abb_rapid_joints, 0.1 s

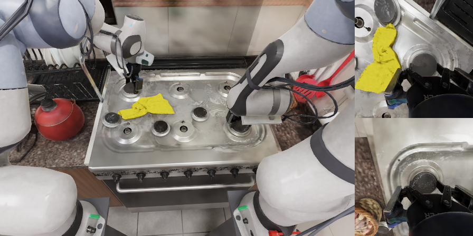R joints -2 8 -1 -163 1 172 -4, 353 -319 22, 0 0 -100, -1 100 0, 79. L joints -7 41 -8 -100 18 130 29, 602 174 18, -12 19 -98, 83 56 1, 79. Camera -107 2 719, 59 -5 -80, -6 -100 3
T_ROB_R: MoveAbsJ [-1.8,7.7,-1.1,-163.4,0.8,171.8,-4.1], vmax, fine, tool0;
T_ROB_R: g_MoveTo 78.7;
T_ROB_L: MoveAbsJ [-7.1,40.7,-8.1,-100.4,18.1,130.4,28.9], vmax, fine, tool0;
T_ROB_L: g_MoveTo 78.7;

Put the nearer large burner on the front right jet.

T_ROB_R: g_MoveTo 88.0;
T_ROB_L: MoveAbsJ [-7.3,41.3,-7.9,-100.1,18.1,130.7,28.4], vmax, fine, tool0;
T_ROB_L: g_MoveTo 88.0;
